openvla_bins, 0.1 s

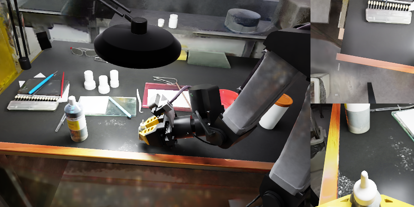R -30 76 585, -94 14 30, 16 -61 77, 15. L -430 -116 371, -15 40 91, 98 -3 17, 94. Camera 484, 8 -77 -63

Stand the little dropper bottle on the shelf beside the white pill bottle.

141 115 143 127 140 140 25 128 128 128 128 128 128 255
